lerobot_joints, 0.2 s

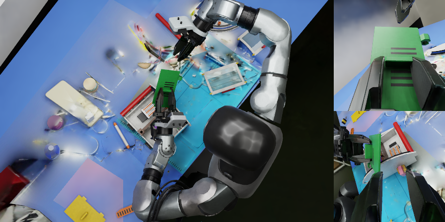R joints -80 -84 56 12 77 48 68, 291 -155 220, 14 80 -58, 72 -49 -49, 24. L joints -63 53 -89 -12 -23 -26 30, 266 -52 177, 50 -85 14, -72 -51 -47, 28. Camera 130 154 1206, 10 -15 -98, -84 -55 0
{"right_j1.pos": -79.6, "right_j2.pos": -84.4, "right_j3.pos": 56.0, "right_j4.pos": 11.6, "right_j5.pos": 76.5, "right_j6.pos": 47.9, "right_j7.pos": 67.8, "right_grip.pos": 30, "left_j1.pos": -63.1, "left_j2.pos": 52.6, "left_j3.pos": -88.9, "left_j4.pos": -12.0, "left_j5.pos": -23.4, "left_j6.pos": -25.8, "left_j7.pos": 29.6, "left_grip.pos": 34}

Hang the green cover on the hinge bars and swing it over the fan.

{"right_j1.pos": -73.8, "right_j2.pos": -86.4, "right_j3.pos": 54.9, "right_j4.pos": 9.9, "right_j5.pos": 82.7, "right_j6.pos": 42.6, "right_j7.pos": 67.3, "right_grip.pos": 21, "left_j1.pos": -63.1, "left_j2.pos": 52.6, "left_j3.pos": -88.9, "left_j4.pos": -12.0, "left_j5.pos": -23.5, "left_j6.pos": -25.8, "left_j7.pos": 29.6, "left_grip.pos": 0}
